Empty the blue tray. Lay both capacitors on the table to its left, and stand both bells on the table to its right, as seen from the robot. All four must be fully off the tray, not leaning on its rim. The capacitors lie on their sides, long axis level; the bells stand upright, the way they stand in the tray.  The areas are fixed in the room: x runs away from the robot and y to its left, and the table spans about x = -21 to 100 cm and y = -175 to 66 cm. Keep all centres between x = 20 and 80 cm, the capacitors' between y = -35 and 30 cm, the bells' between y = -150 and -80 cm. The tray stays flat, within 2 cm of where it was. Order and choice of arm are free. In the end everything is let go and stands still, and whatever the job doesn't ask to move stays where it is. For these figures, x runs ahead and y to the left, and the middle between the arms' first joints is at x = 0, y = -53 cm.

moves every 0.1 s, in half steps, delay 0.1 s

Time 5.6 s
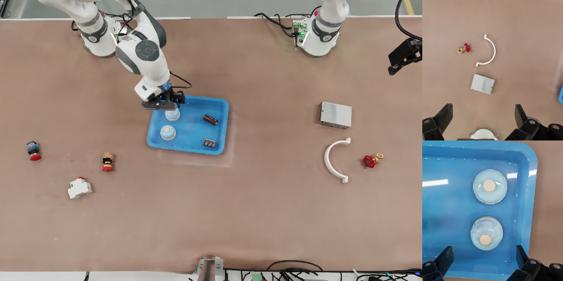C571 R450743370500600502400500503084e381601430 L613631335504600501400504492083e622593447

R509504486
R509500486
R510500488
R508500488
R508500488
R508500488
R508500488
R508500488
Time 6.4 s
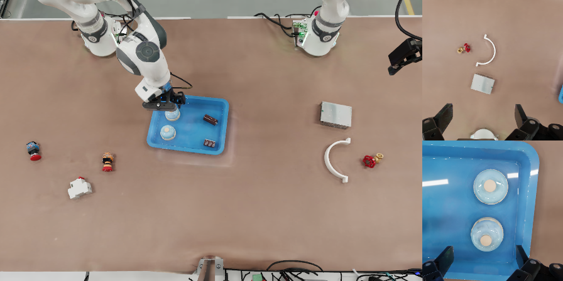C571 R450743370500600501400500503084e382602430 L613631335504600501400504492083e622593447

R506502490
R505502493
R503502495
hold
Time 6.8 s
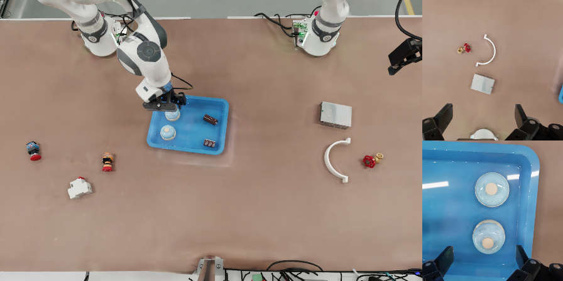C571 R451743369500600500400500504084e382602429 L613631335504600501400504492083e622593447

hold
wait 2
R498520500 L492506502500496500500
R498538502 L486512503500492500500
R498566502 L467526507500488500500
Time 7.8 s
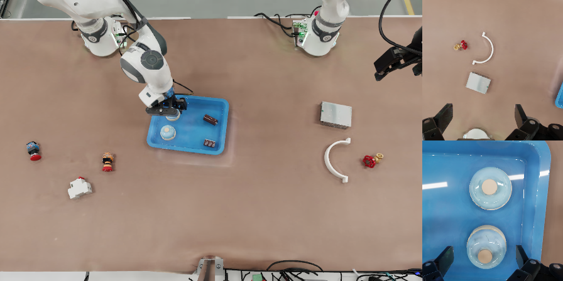C571 R450757369499600500400499504084e386607422 L605639335505600503401505484078e621593447

R503532497 L436548527497486503500
R503518497 L435546529495486503500
R503508497 L445538529497486503500
R502504498 L440542532497484503500
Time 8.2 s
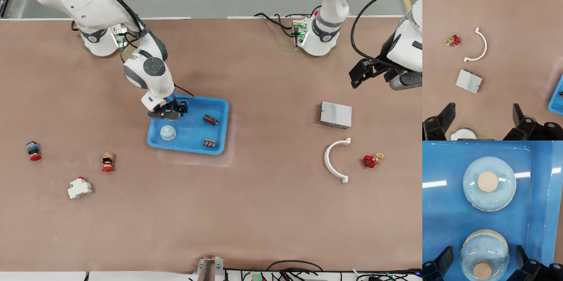C571 R451762369500600500400499504084e388611418 L595647336504600503402505479078e619592449

L435546531497484503500
L445540527495484503500
R500498498500500500495 L439544528494484501494
R500498500500500500495 L437546531497482503494
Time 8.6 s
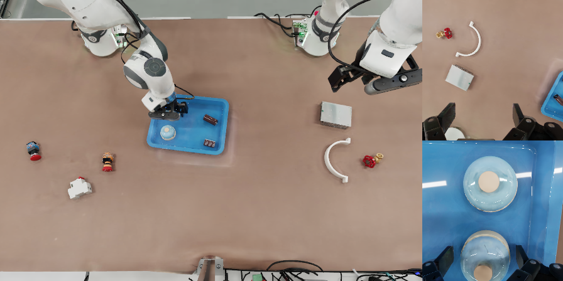C571 R451762369499600500400499504083e388611418 L586654338504600503404504472078e618592450

R500498500500500500495 L445538529497484503494
L441542528497484503500
L438544526497482503500
L444538525497484503500
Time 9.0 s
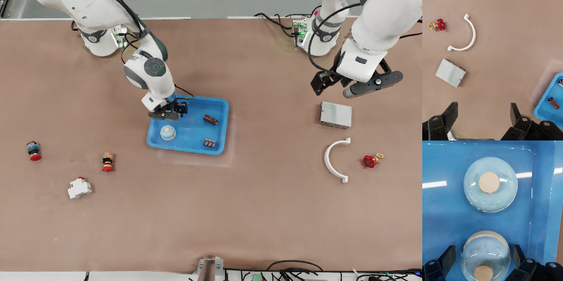C571 R451762369500600500400500504078e388611418 L577662341503600503406504465072e617592450

R498500500500500500492 L440544524497482503500
R498500500500500500492 L433548523497482503500
R498500500500500500493 L441542520497484503500
R498500500500500500460 L437546518497482503494
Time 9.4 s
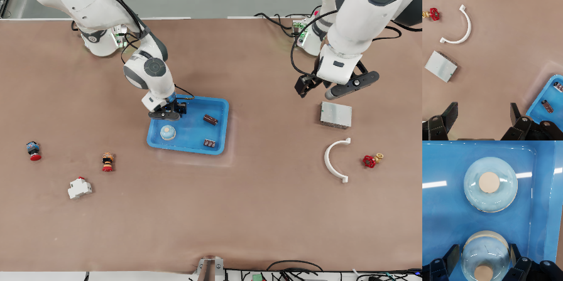C571 R451762369500600500400500504071e388611418 L568669344504600502409504459072e616592451

R498500500500500500460 L432550515499480504494
R498500500500500500460 L439546512499482504495
R498500500500500500460 L433552511499482504500
R498500500500500500460 L429554512499482504500
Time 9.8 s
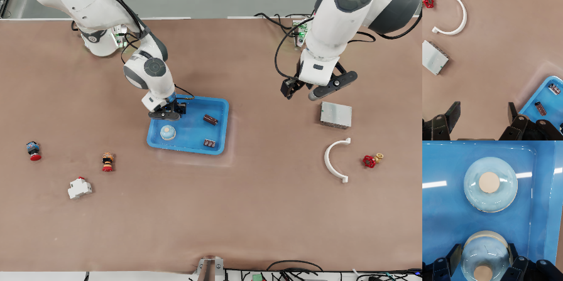C571 R451762369500600500400500504065e388611418 L560675346503600501413503451066e615593450

R498500500500500500460 L437548510499484504500
R498492500 L433550511500482502500
R498482500 L433552511498482502500
R498478500 L440546507498484502500
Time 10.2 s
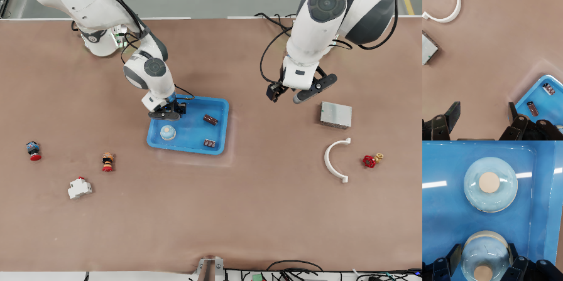C571 R451762369500600500400500504065e388611418 L550683349501600502417502444066e613593446

R496454501 L438550508498484500489
R494428501 L436554508498482498489
R493420504 L446546504498484498490
R471406509 L444548505496486499500
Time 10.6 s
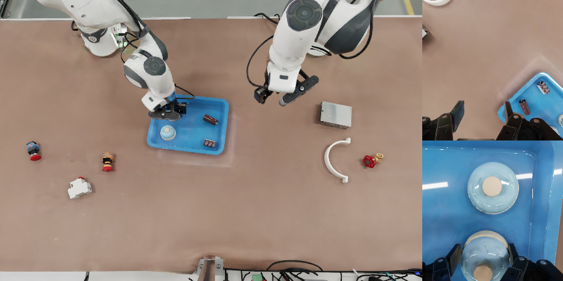C571 R452758367500600499400500504065e387609420 L541691351500600502422502438055e611595442

R452400515 L445546502496486499500
R437398520 L445546502496484499500
R412414526 L443548503495484497500
R396432530 L441548503498486498500
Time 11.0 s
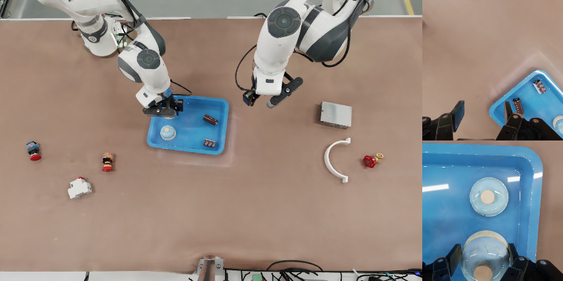C571 R447747365500600498400500505065e382604426 L533698353500600502427501432056e609596438

R384450532 L437548502498486498500
R409466533 L452534496498490498500
R411474532 L452532495496490499500
R411480530 L447532493496488499500
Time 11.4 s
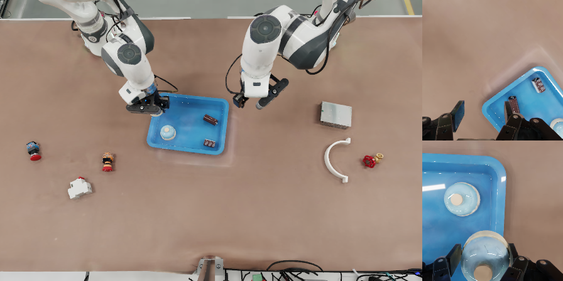C571 R434743366499600499400499505065e377599434 L526705355500600502431502428056e607599433

R402484528 L442536497496486501500
R419484522 L450528495498490500500
R417490521 L446534496498490500500
R414498519 L443538494496488499500
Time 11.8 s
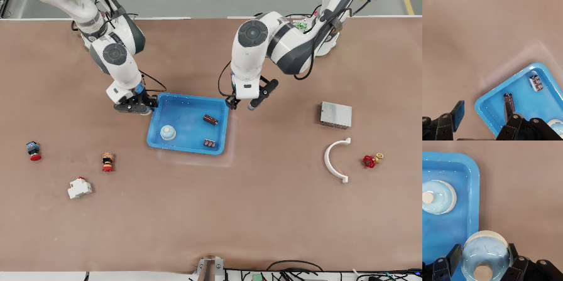C571 R422743368498600501400498505065e374597437 L519710357500600502435502424056e604601429

R408504521 L438542496496488499500
R412524520 L428552500496486501500
R422540518 L424558499498486500500
R440538518 L435552494498488500500
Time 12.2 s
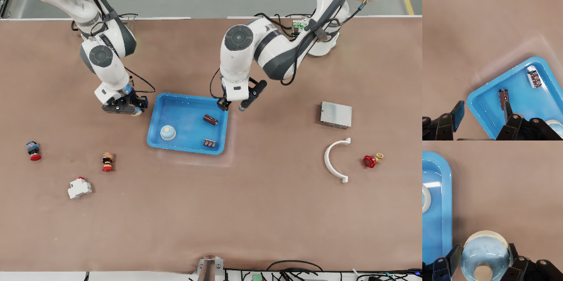C571 R410747369499600500400499505065e371596437 L511717359500600501440501420056e600605424

R460548513 L435556492498488498500
R474558510 L434560490496486499500
R483554506 L442552490496488499500
R491552504 L445556492496488501500
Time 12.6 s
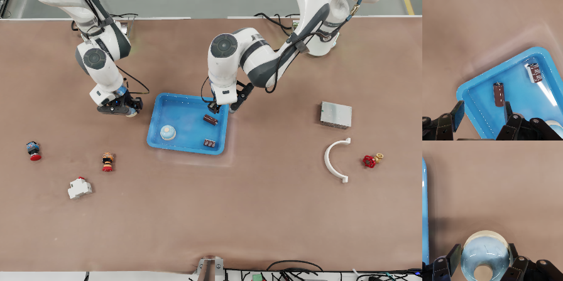C571 R405754370499600500400499504065e371598433 L502726361500600502444502417056e595610419

R495546505 L451554491496490501500
R500536502 L456550487496490501500
R502524500 L464538488496492499500
R503518497 L472532486496494499500
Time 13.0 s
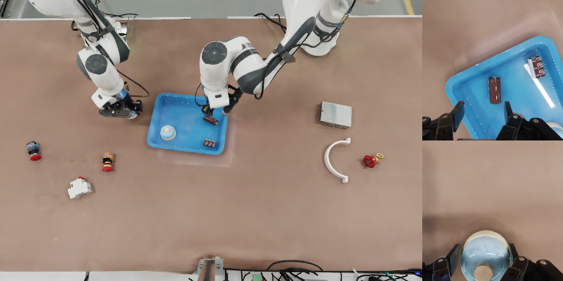C571 R404760371499600500400499504065e371601427 L497734362500600502448502415056e590615415

R505512495 L476528485494494499500
R503510495 L480524484494496499500
R503508495 L484522485494496499500
R503508497 L485520487496496499500
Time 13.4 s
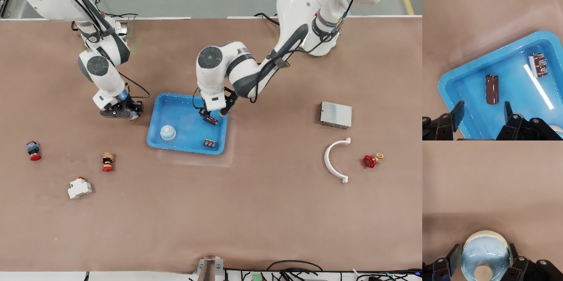C571 R404762371499600500400499504065e372602425 L495738362500600502449502414056e588618414

R503506497 L487514487
R503504497 L489514486
R503500495 L488516484
R503498495 L490516484494498501500
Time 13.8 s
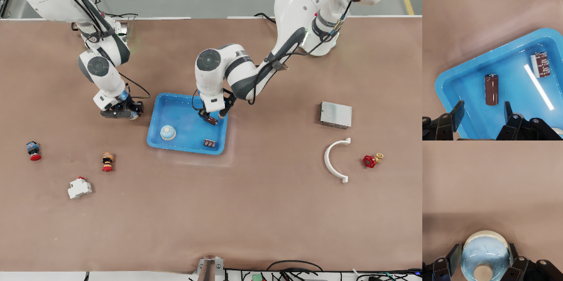C571 R404763371500600500400499504065e372602425 L494740362500600502450502413056e587619413

R501498496 L491512486494498501500
L491508486
L493502487
L493500489
